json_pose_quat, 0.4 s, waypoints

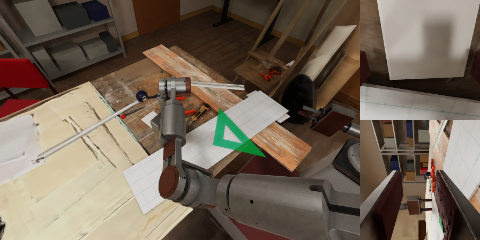R 244 -201 111, 96 29 0, 0 0 -100, 26. L 600 337 36, 1 -6 -100, 14 -99 6, 84. Camera 222 595 725, 46 -39 -79, -64 -76 0
{"right": {"position": [0.244, -0.201, 0.111], "rotation": [0.566, -0.569, 0.421, -0.422], "gripper": 0.026}, "left": {"position": [0.600, 0.337, 0.036], "rotation": [0.031, 0.997, 0.073, 0.004], "gripper": 0.084}}

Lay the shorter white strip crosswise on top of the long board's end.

{"left": {"position": [0.596, 0.339, 0.029], "rotation": [0.045, 0.996, 0.072, 0.003]}}
